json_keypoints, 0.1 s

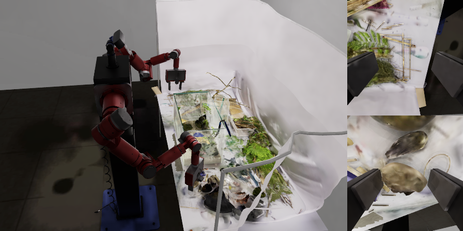R 395 -382 22, 0 1 -100, -58 -81 -1, 68. L 415 508 141, -8 -21 -98, -98 -15 11, 77. Camera 119 -1553 1308, 11 82 -56, 99 -14 0
{"right": {"points": [395.6, -383.4, 142.0, 421.1, -346.3, 22.4, 369.9, -417.3, 21.5]}, "left": {"points": [424.3, 532.9, 258.0, 366.8, 501.0, 146.5, 462.3, 515.3, 135.5]}}

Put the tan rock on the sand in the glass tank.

{"right": {"points": [394.6, -382.6, 139.8, 407.8, -363.5, 19.9, 381.2, -400.5, 19.8]}, "left": {"points": [424.3, 532.9, 257.8, 366.3, 501.0, 146.3, 462.6, 515.4, 135.2]}}
